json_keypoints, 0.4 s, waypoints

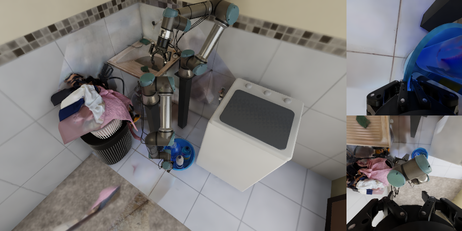R -64 173 351, 1 44 -90, -96 -24 -13, 88. L -323 319 -803, 9 -33 -94, 29 -90 34, 8. Camera -784 774 1001, 42 -44 -79, -72 -69 0
{"right": {"points": [-65.0, 119.5, 458.8, -12.4, 185.7, 358.1, -115.8, 159.5, 344.4]}, "left": {"points": [-333.8, 357.6, -690.5, -319.2, 305.8, -798.7, -327.4, 331.3, -808.3]}}

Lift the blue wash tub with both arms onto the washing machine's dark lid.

{"right": {"points": [-190.7, 126.0, 364.2, -159.6, 205.7, 264.3, -227.8, 126.8, 238.0]}, "left": {"points": [-333.6, 357.5, -690.4, -320.3, 309.5, -800.0, -326.1, 327.7, -806.9]}}
